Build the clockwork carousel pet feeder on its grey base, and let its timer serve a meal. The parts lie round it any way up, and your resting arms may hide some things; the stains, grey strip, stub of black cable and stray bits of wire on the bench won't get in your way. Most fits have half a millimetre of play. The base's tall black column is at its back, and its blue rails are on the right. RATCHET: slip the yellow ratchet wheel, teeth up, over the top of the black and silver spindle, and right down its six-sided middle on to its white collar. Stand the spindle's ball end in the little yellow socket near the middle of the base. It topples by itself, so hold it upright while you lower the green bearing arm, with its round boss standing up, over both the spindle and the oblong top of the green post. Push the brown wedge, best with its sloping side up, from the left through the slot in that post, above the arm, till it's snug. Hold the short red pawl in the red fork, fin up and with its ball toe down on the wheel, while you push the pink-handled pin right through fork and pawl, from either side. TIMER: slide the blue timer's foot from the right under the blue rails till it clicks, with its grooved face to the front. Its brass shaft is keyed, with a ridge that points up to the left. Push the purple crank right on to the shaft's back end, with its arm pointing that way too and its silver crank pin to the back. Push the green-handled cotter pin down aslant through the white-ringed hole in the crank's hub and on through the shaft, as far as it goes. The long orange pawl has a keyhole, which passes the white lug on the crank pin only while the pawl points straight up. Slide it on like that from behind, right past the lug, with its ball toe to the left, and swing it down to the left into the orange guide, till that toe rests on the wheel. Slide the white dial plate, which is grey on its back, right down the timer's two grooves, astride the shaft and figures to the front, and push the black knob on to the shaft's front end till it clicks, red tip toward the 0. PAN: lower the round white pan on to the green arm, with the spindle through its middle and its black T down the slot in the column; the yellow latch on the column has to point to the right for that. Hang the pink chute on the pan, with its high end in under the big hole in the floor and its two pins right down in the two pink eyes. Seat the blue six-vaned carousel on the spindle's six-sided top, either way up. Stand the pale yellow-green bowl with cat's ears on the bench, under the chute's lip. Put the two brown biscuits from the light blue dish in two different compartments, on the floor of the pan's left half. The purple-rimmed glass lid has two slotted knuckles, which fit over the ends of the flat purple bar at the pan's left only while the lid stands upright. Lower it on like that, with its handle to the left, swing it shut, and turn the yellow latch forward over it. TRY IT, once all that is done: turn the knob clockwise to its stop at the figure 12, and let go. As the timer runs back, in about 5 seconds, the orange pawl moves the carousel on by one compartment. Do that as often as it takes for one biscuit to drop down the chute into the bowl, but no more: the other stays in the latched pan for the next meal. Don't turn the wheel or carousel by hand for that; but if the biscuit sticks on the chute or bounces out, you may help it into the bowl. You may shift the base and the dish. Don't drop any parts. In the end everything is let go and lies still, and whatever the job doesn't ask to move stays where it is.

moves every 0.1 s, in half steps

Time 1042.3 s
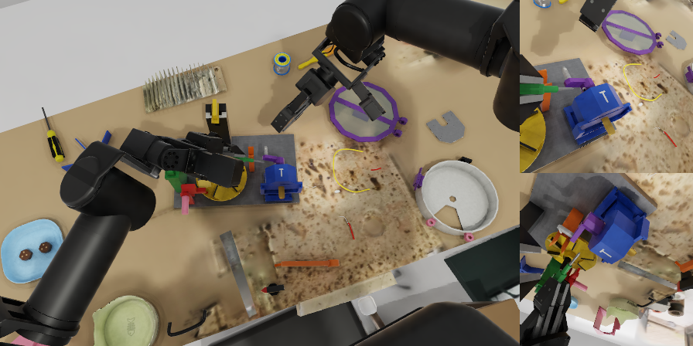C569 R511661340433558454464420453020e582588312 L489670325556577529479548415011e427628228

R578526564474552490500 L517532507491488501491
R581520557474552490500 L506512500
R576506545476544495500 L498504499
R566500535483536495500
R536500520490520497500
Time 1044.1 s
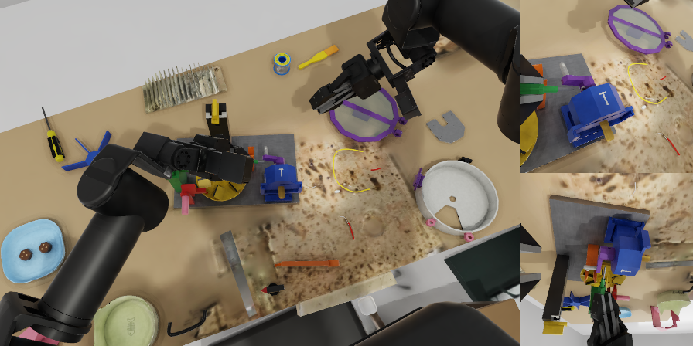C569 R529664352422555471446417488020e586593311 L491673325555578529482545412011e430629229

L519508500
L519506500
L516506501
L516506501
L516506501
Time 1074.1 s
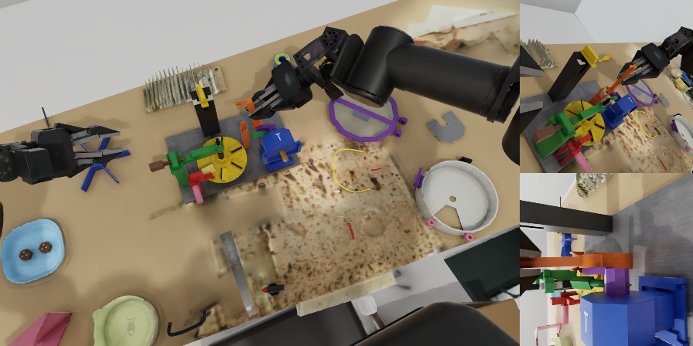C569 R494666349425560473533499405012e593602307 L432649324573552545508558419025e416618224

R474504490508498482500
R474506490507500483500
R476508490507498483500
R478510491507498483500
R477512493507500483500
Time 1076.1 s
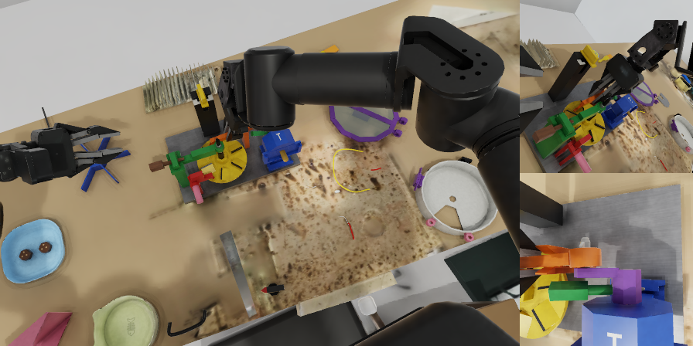C569 R483683344476597492534501406012e559594309 L432649324573552545508558419025e416618224

R502506501
hold
hold
R502500501501500498514
R502500501501500498514
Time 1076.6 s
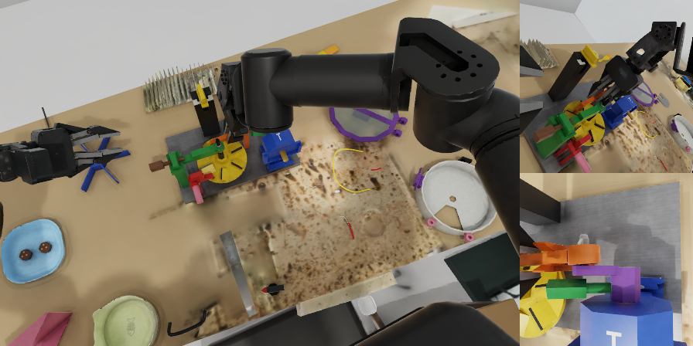C569 R483684344477597492534500406020e558594309 L432649324573552545508558419025e416618224

R501500504502502501509
R500496508
R500496508
R500494513
R500494513
R500494513
R500494513
R504476514
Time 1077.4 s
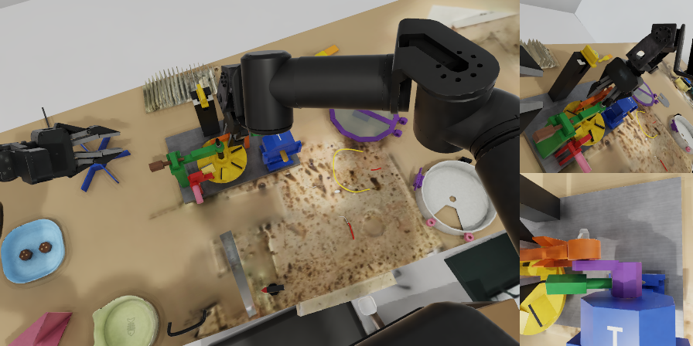C569 R483684343477597492534500406025e559594309 L432649324573552545508558419025e416618224

R508458513
R511436512
R513426510
R540436498505518506500
R564452482505536510500
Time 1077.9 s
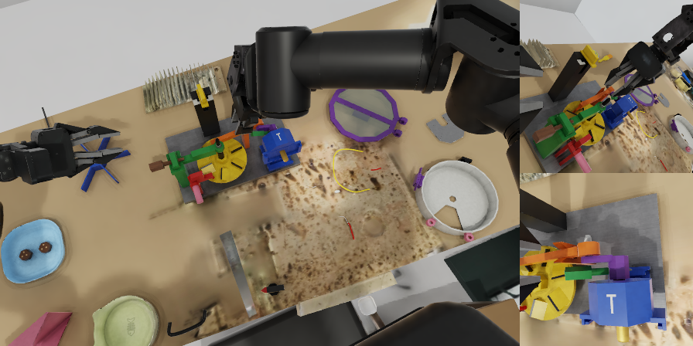C569 R491670343475597496523503403025e569588312 L432649324573552545508558419025e416618224

R571450474506546514500
R561444471505552516500
R541438477505552516500
R523438486507554517500
R500440492505554518500
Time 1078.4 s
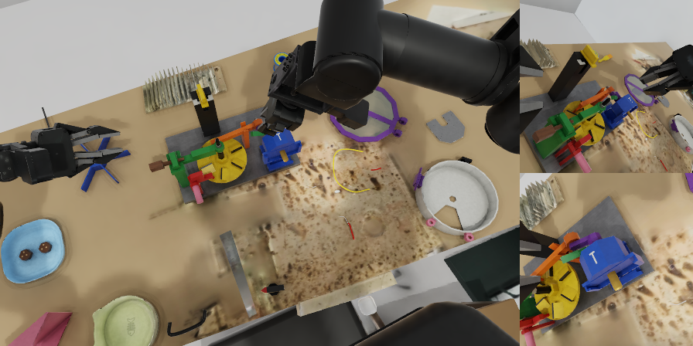C569 R502657338466592517477509403025e587597310 L432649324573552545508558419025e416618224

R490442497505560518500e519512493
R469442507506566521500e513494500
R468446523507574517500e500500500
R449462530506574514500
R430482529506564514500
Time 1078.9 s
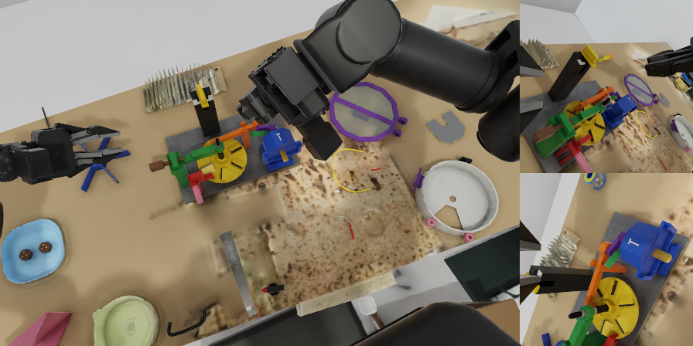C569 R492645343468585542428507431025e585601309 L432649324573552545508558419025e416618224

R410506526504552514500
R403520537504552514500
R410530533503544511500
R422536528503534509500
R459522517501518504500
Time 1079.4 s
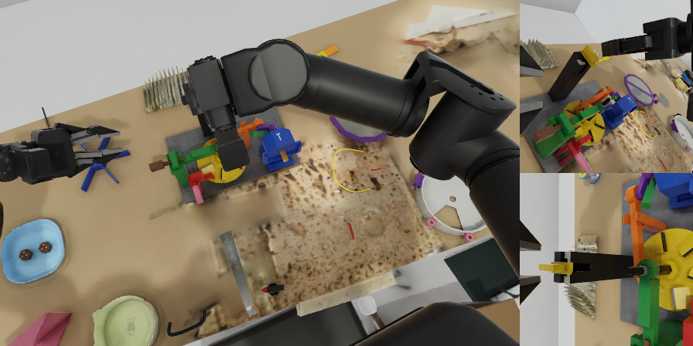C569 R471650351478580556407499464025e565608306 L432649324573552545508558419025e416618224

R488510498
R503500503
hold
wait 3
R496510511
R494522519
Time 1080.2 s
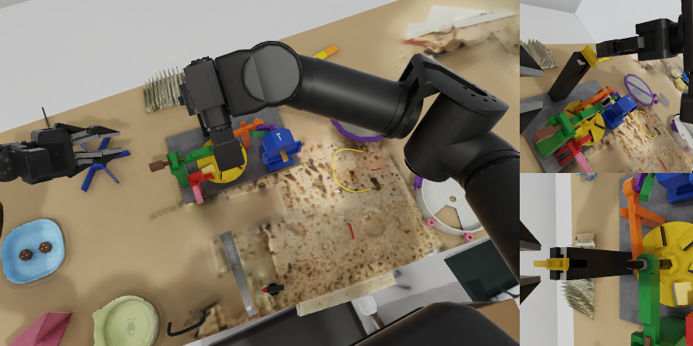C569 R470652353478580556406499465025e563608305 L432649324573552545508558419025e416618224

R492528518
R491528516
R491522514
R495518511
R496508505
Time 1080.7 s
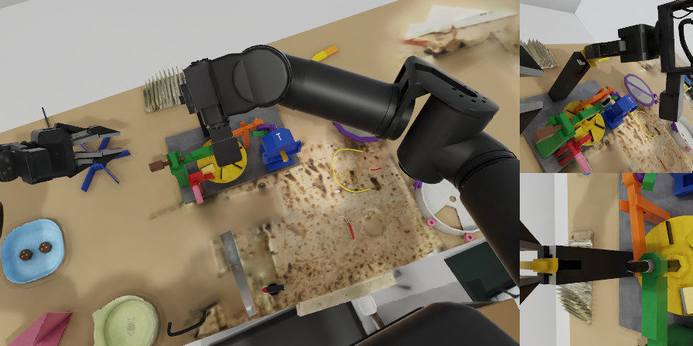C569 R469658357479580556406499465025e560608305 L432649324573552545508558419025e416618224

R496502501
R494500498
R496500499
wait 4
R498498499500500500495
R500500500500500500495
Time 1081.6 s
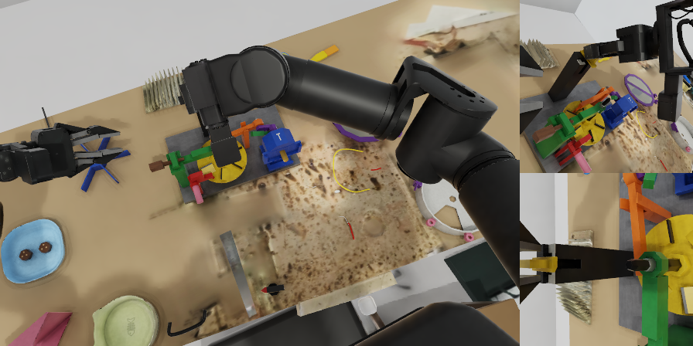C569 R469658357478580556406499465023e560608305 L432649324573552545508558419025e416618224

R500500500500500500490
R501500498500502500490
R501500498500502500491
R499500497500500500493
R499502497498500499494
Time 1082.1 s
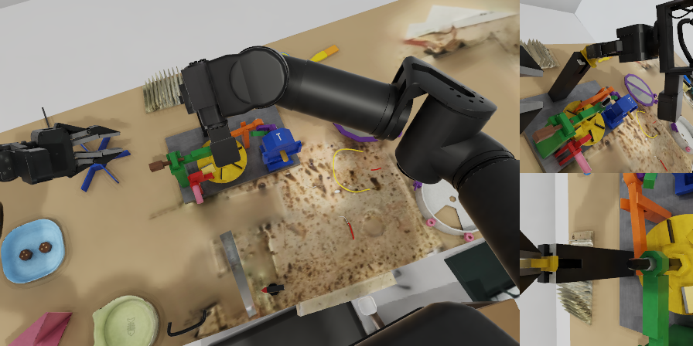C569 R469657357479580556406500466009e560608305 L432649324573552545508558419025e416618224

R500502500498500499495
R502502501500500500495
R502502501500500500495
R500502500500500500495
R500502500500500500505
hold
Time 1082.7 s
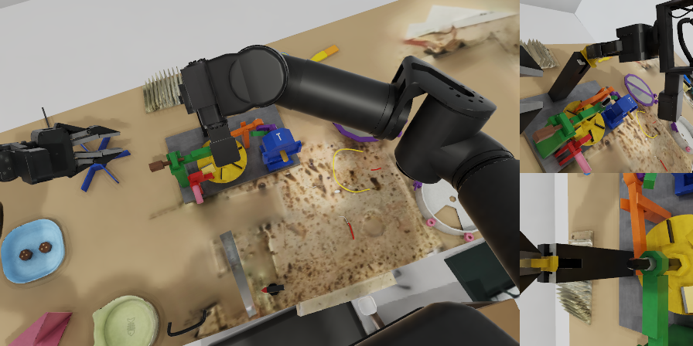C569 R469657357479580556406500465009e560608305 L432649324573552545508558419025e416618224

hold
hold
R504502501500480500500
R506500502500458500500
R508500502500450500500
R510500503500448500500
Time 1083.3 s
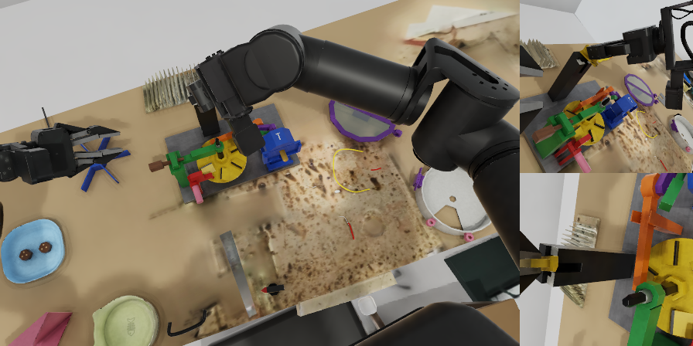C569 R469658357463580547421499439009e565603308 L432649324573552545508558419025e416618224

R509500505500446500500
R507500504500448500500
R507500504501448498500
R507500504501448498500
R506500506501448498500
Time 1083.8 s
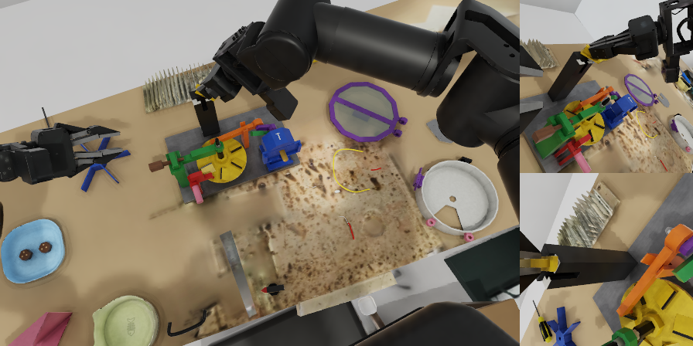C569 R470658359444580523461499408009e568593311 L432649324573552545508558419025e416618224

R505500506500448500500
R505500506500448500500
R505502506501448498500
R502502507501448498500
R502502507500448500500
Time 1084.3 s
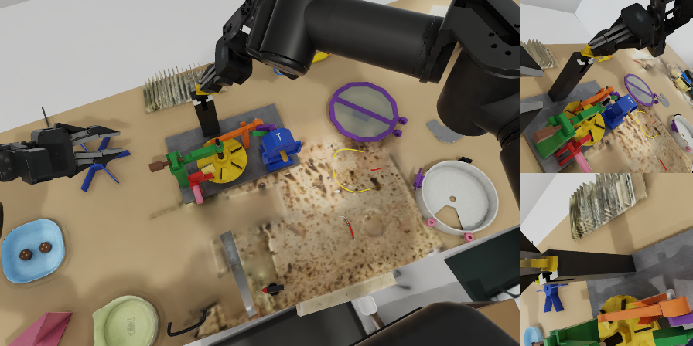C569 R471658360440579493510499401009e564588311 L432649324573552545508558419025e416618224

R500502506500452500500
R500502506499456497500
R498502506500476500500
R499502504
hold
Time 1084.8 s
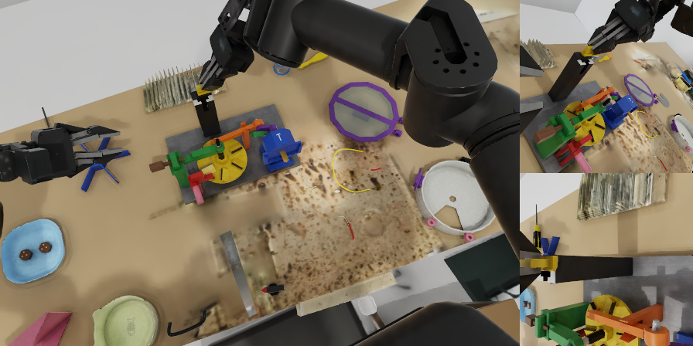C569 R471658361444580478535499406009e553590309 L432649324573552545508558419025e416618224

hold
R497500501500500500540
R497502501500500500540
R499502497499500502533
R501502498499500502514
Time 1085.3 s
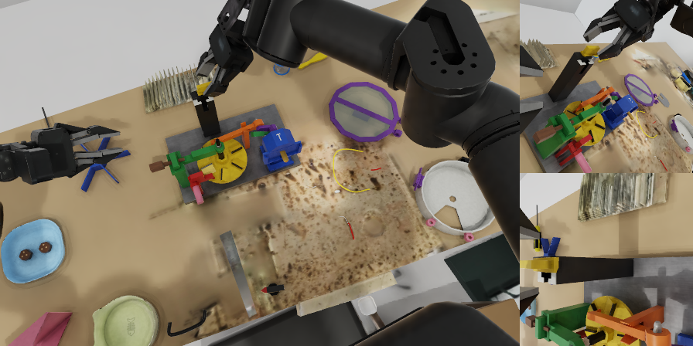C569 R470658361444580479535499406049e553590308 L432649324573552545508558419025e416618224

R502502501500500500505
hold
hold
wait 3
R506488502
R515478505
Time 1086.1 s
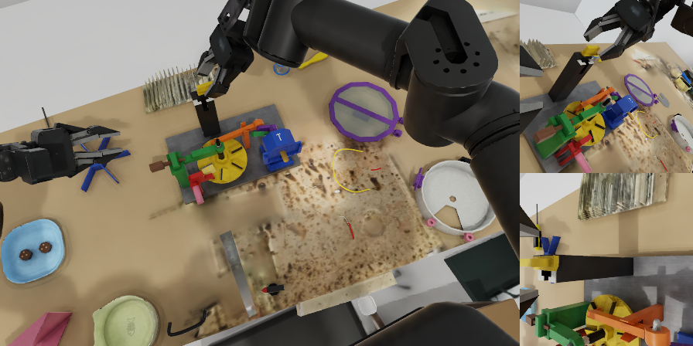C569 R471657361444580478535499406052e555589309 L432649324573552545508558419025e416618224

R526464512
R531458514
R556464509
R580474506
R611490507499510496500
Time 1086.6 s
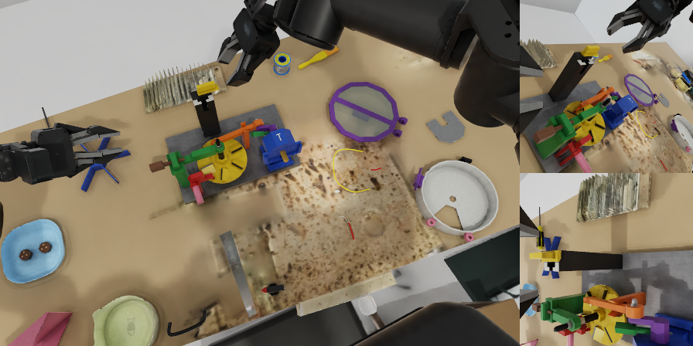C569 R485650363444580479534499406052e571583312 L432649324573552545508558419025e416618224

R621500502496518492500
R627508502495526488500
R625510501495532484500
R624512499493536483500
R623514501493540483500
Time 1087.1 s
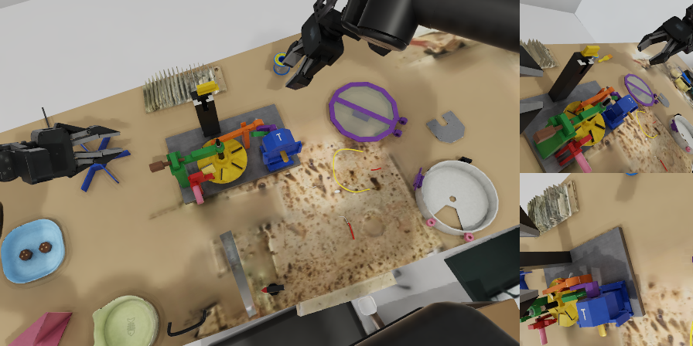C569 R518653363451586490505491401052e597579310 L432649324573552545508558419025e416618224

R625518501493540481500
R623518501494540479500
R621520500494542479500e555508477
R621522500493542481500e549512478
R620526500491542482500
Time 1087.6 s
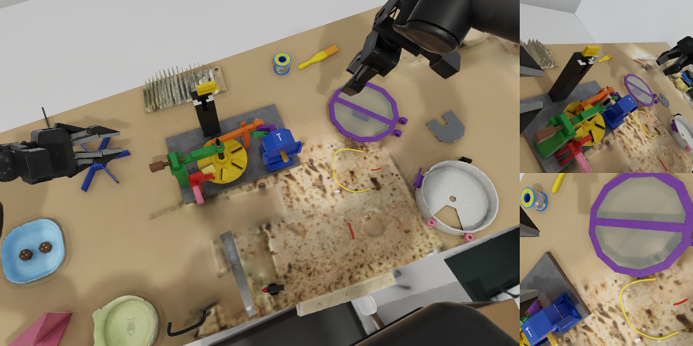C569 R550659364466594500465488407052e611579305 L432649324573552545508558419025e416618224

R621530500491542481500
R623532503494544479500
R623534501492544479500
R621536500491544481500
R621540500493544481500
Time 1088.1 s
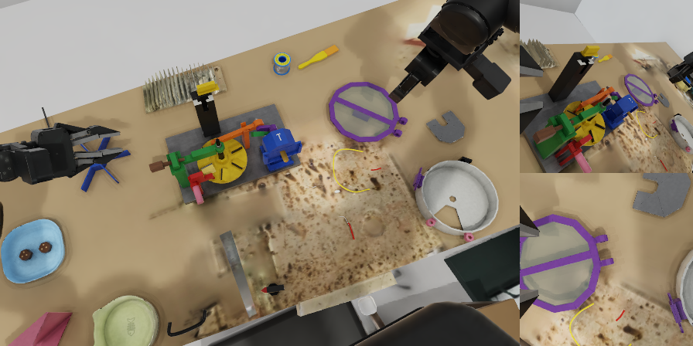C569 R581668364485599504430492429052e616581302 L432649324573552545508558419025e416618224

R622546498493542481500
R620550498491540481500
R614560498492534485500
R604570497495526488500
R579576495496514492500
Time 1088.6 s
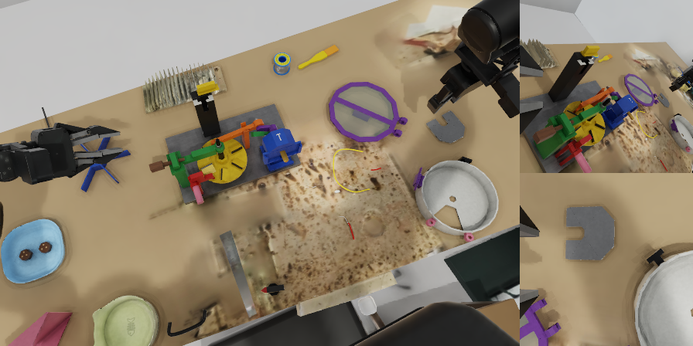C569 R609683364499600501412500452052e615587302 L432649324573552545508558419025e416618224

R554578496
R525548495
R513516493
hold
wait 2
R497514501
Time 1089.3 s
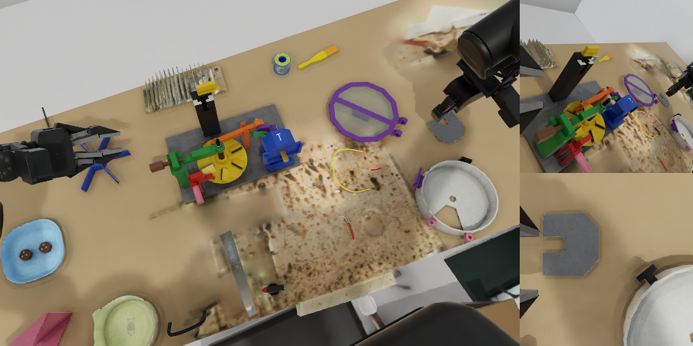C569 R614691364500600500412500453052e613592303 L432649324573552545508558419025e416618224

R496528501
R497540497
R499542497498500499500
R501542496
R503542497
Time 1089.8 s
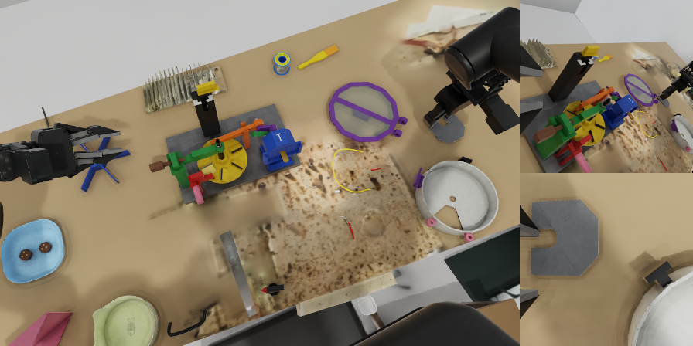C569 R613701365500600500412500453052e608597304 L432649324573552545508558419025e416618224

R506534495
R504526495
R503514499
R501506498
hold
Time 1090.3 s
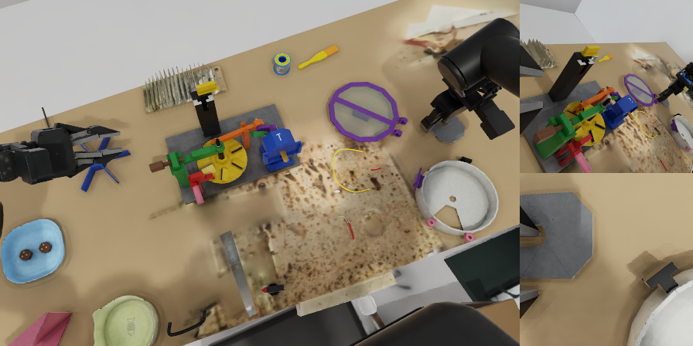C569 R613705364500600500412500453052e604601304 L432649324573552545508558419025e416618224

hold
hold
hold
R501502498
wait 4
R502500501500500500460
R502500501500500500460
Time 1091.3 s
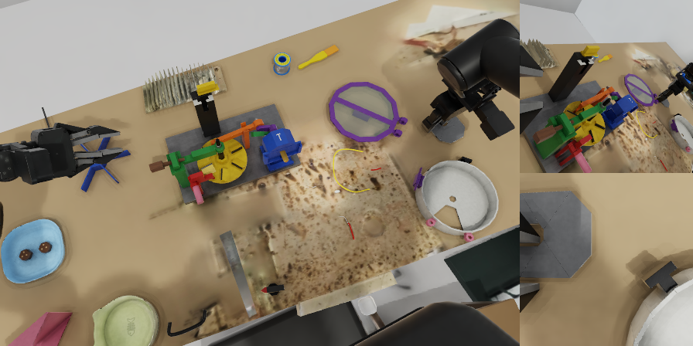C569 R614705364500600499412500453035e604601304 L432649324573552545508558419025e416618224

R502500501500500500460
R498502499500500500470
R498502499500500500470
R498502499498500499470
hold
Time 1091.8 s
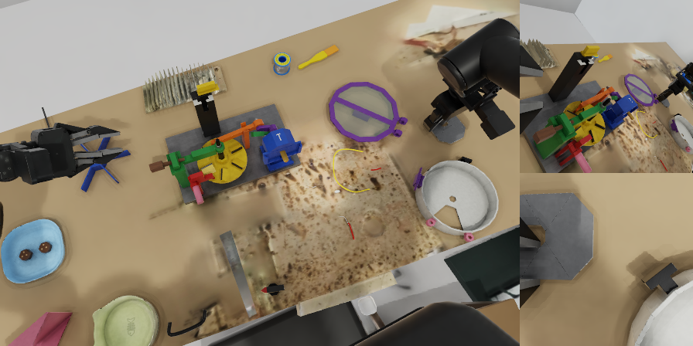C569 R614705364500600499412500453031e604601304 L432649324573552545508558419025e416618224

hold
hold
hold
R499484497
R499468497
R503442503
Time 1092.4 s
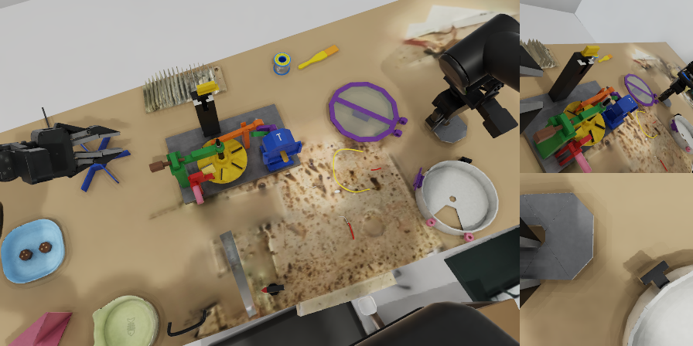C569 R614701363501600498412500452031e606598304 L432649324573552545508558419025e416618224

R501428504
R498452508
R496482507
R499496502
R499496502
R501496503
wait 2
R501496503
R501496503
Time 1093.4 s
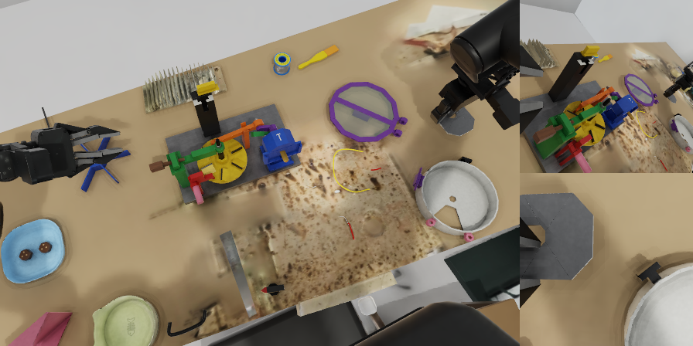C569 R613694364500600499412500452031e611593303 L432649324573552545508558419025e416618224

hold
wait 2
R478480485 L539502502498508506496
R453460469 L577504503496514513500
R419454458494506505490 L606506495497520516500
R403458447486516506490 L616512490497522516500
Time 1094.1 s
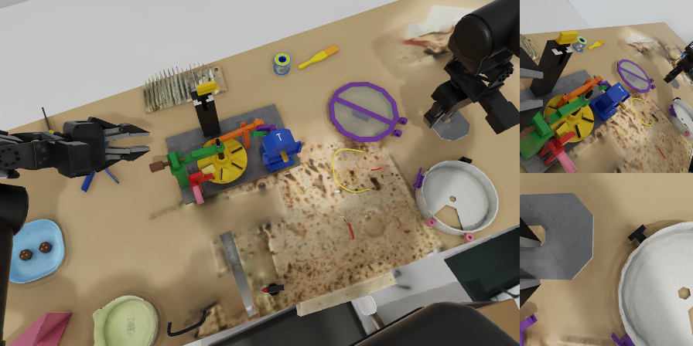C569 R603687356500600495410498457031e615590302 L448649324572560536495556418022e416619223

R396462443479524508490 L619516483499522516500
R399468441472532508490 L622514479501522517500
R403474441469536507490 L617516474503520516500
R404478439467538506490 L618516470506520514500
R398478431461542505490 L616518463507520513500
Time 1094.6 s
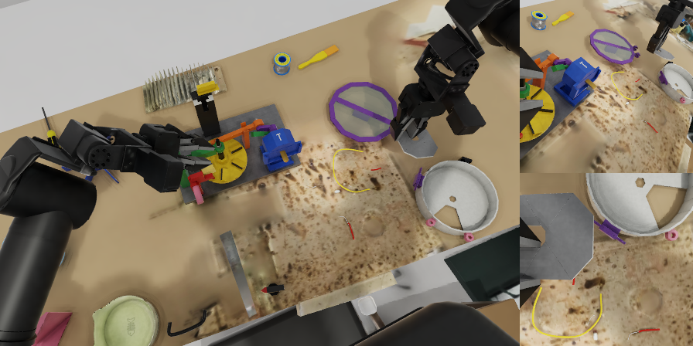C569 R578679342489596473402484485031e609592304 L478653319567569526472556422022e419623224

R390476424457548503490 L617516459509520511500
R382472415451552503490 L613514454512520508500
R381474404446554504490 L612512449513518506500
R387480404448552505490 L609512446513518504500
R401486415456540505490 L610510442516518503500e530536491
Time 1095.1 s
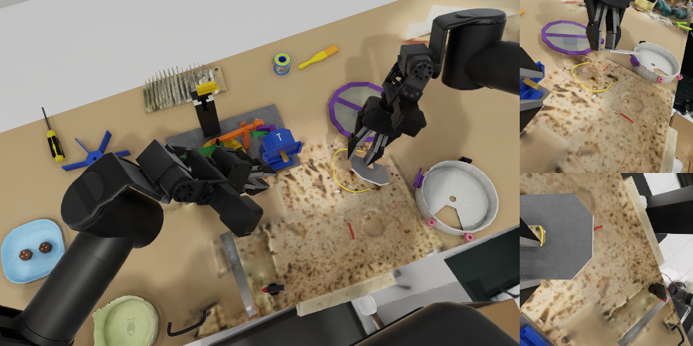C569 R549673324466579450408482534031e613591303 L506656308566571525456563436022e424628224

R405488428465536506490e522518484 L593508445515514500500e527534487
R402494430467536506490e518524483 L584504446511512497500
R420506440477522506490 L543504469504506499500
R442518452489506501490 L517502486
R466512475
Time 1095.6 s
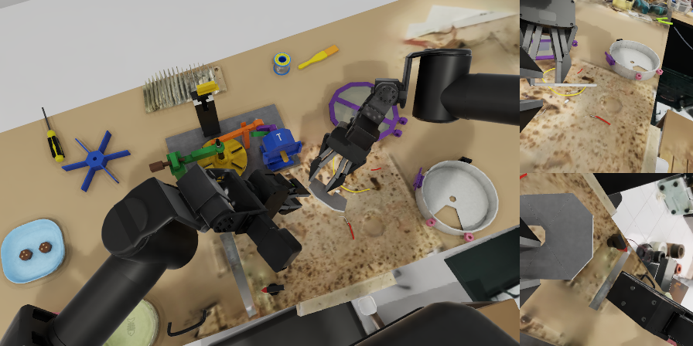C569 R530673311452568444418488555031e614595301 L519656300567569525452567443022e428633222

R489504488
hold
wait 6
L510512503
L520524508
L529530509
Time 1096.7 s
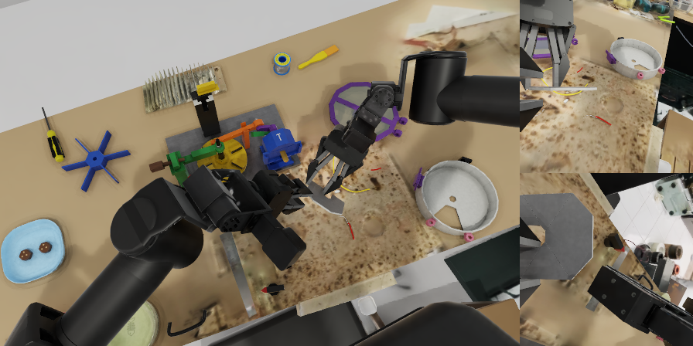C569 R529674310452567443418488555031e614595301 L521660301567570525452567443022e430634223

L531530508
L527524506
L522518505
L511510504
L504504501
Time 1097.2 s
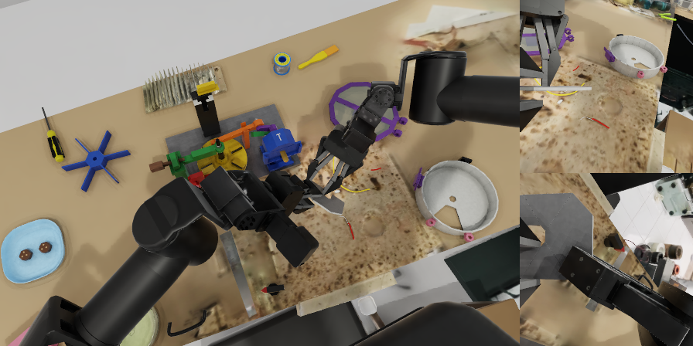C569 R529674310452567443418488555031e614595301 L526664302567570525452566442022e434636225

hold
hold
L502500501501502498479
L502500501501502498479
L500498500500500500490
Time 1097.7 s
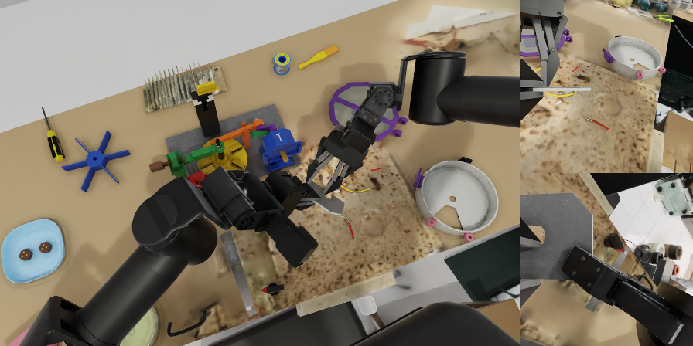C569 R529674310452567443417488555031e614595301 L526664302568569525453567443004e434636225

hold
hold
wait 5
R500500500502500501514
R500500500502500501514
R502498501500500500512
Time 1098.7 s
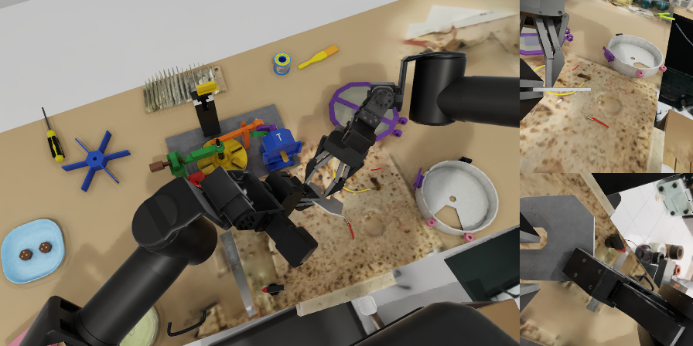C569 R529674309453568444417488555042e614595301 L526665302567570524452567443004e434636225

hold
hold
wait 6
R508488509
R517476520
R525464533
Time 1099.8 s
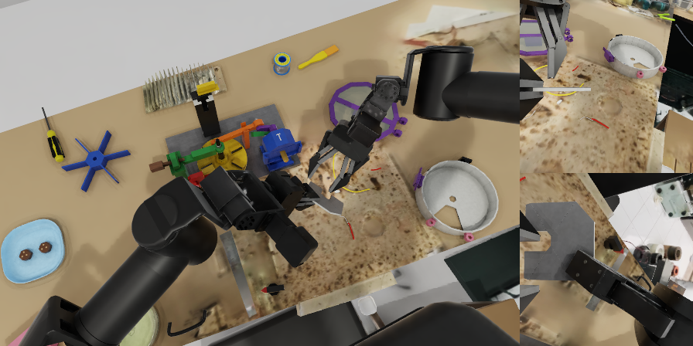C569 R531670312453567443417488555044e615594301 L526664302568569525452567443004e434636225

R530460539
R517476526
R503494511
hold
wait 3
R501504532509508505500 L498476533490486493497
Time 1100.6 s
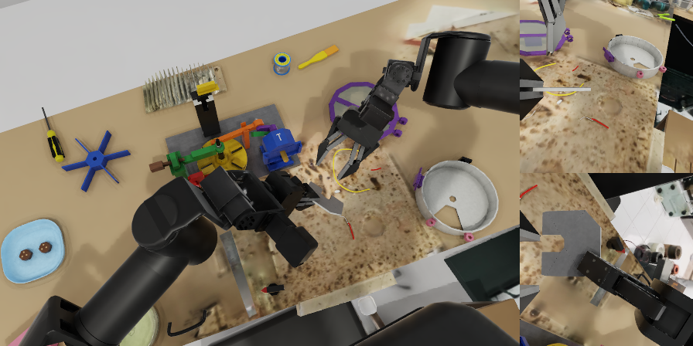C569 R534666317451568445418486556044e617592300 L526664303568569524454566441004e434636226

R503506564518516508500 L494452567479470487497
R516506591524524510500 L486442592471458487497
R522504603529526513500 L480446597467454485497
R532500606530526511500 L474462590464452489497
R535496601528524511500 L469476580460452494497
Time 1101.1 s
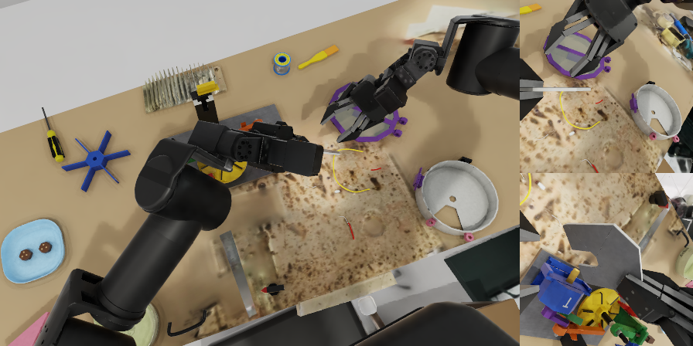C569 R538666341435571474433463565044e618592299 L521653325564571530490546412004e443634236

R535492584524520510500e512512489 L466494563459454498497e523468553
R532494565518516508500e512512489 L463504551458456500497e517462553
R517496533509510505500 L456522534458458506497
R510504507 L459530519458460508497
R503504499 L461534503461464511497
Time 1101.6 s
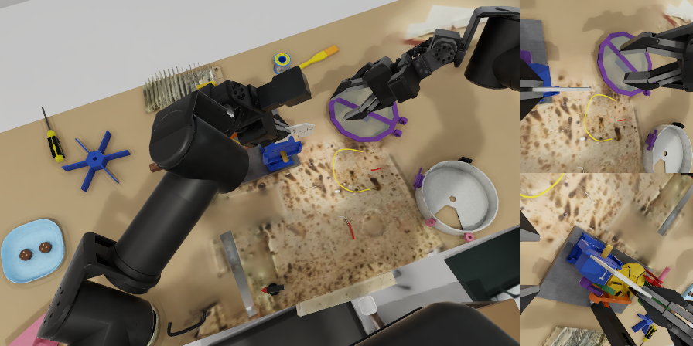C569 R542665352430570488441453566044e620594298 L510658334551583523527510404004e449627247

L466530494467472511497e503464530
L483516495481486507497e494474519
R504502499 L489504503496496505497
R504502499
hold
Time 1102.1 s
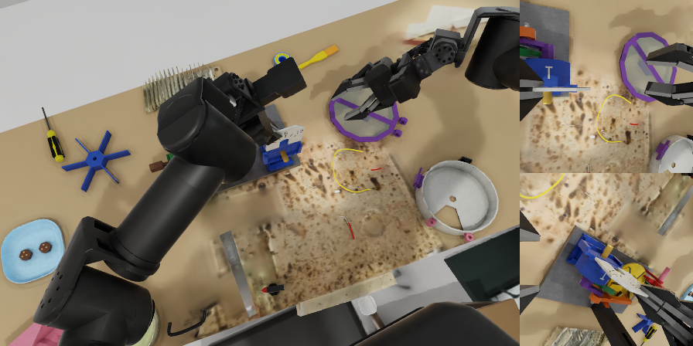C569 R543665352430570488441453566044e620594298 L507660333546587518535501407004e450623251

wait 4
L501508498499500497497
L499512497498500493497
L498516499
L496518501
L499518497e490494499
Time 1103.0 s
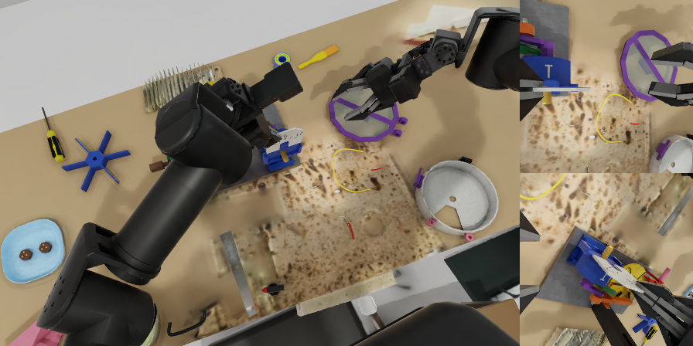C569 R543665352430570488441453566044e620594298 L508664333549586517535499406004e450625249

L499520497e487492500
L493514502
L497510503
L497508503
L499508502
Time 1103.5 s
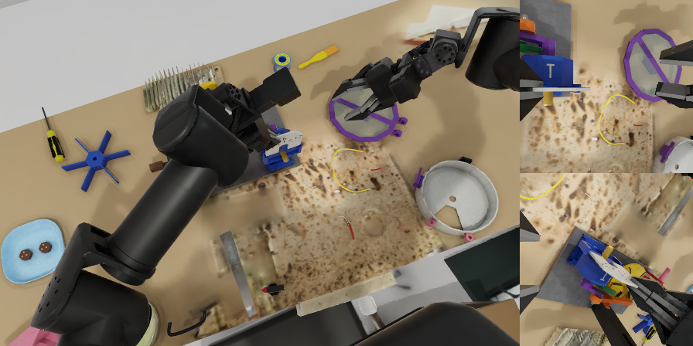C569 R543665352430570488441453566044e620594298 L507667333548586517535499406004e449624249

L500510500
L500512500e491490503
L500508500e489490503
hold
hold
